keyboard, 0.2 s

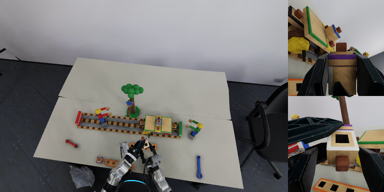R 18 968 238, -41 -20 89, 86 24 45, 51. L 5 952 261, 59 0 81, 40 -87 -29, 31. Camera 1073, 1 87 49, 100 -1 0

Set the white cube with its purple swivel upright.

R> a2 w3 L> x31
